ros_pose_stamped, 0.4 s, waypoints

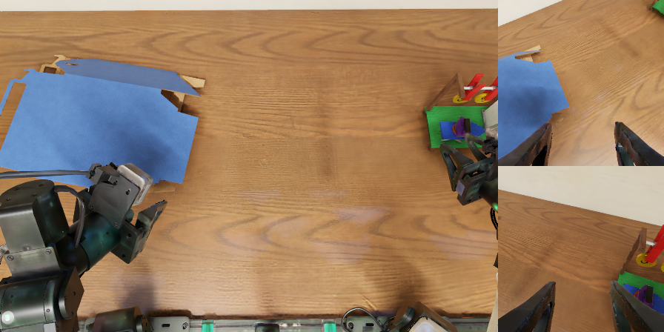R 312 -318 225, 86 32 -40, 36 -93 1, 43. L 210 191 270, 64 -45 -62, -57 -82 1, 50. Camera 53 36 883, 32 0 -95, 0 -100 0
right_pose: {position: {x: 0.3118, y: -0.3179, z: 0.2250}, orientation: {x: -0.822, y: -0.157, z: -0.538, w: 0.095}}
right_gripper: {position: 0.0433}
left_pose: {position: {x: 0.2098, y: 0.1907, z: 0.2697}, orientation: {x: 0.860, y: -0.266, z: 0.415, w: 0.131}}
left_gripper: {position: 0.0499}

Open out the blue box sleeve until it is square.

right_pose: {position: {x: 0.3499, y: -0.1569, z: 0.1913}, orientation: {x: -0.794, y: -0.293, z: -0.497, w: 0.192}}
right_gripper: {position: 0.0442}
left_pose: {position: {x: 0.2100, y: 0.1910, z: 0.2698}, orientation: {x: 0.860, y: -0.265, z: 0.415, w: 0.131}}
left_gripper: {position: 0.0505}
